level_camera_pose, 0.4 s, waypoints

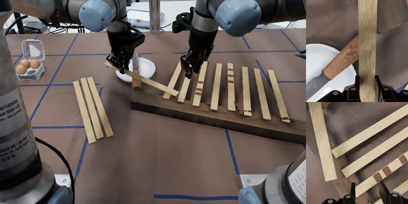R 121 444 571, -9 99 7, 74 2 68, 40. L -130 500 674, 0 100 -1, -60 -1 -80, 23. Camera 601, -2 71 70, 100 3 0
R530611393491599507574502568040 L467625419500600499440499420023

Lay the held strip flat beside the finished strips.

R514617392497600503600503509036 L443640417500600500408500461000
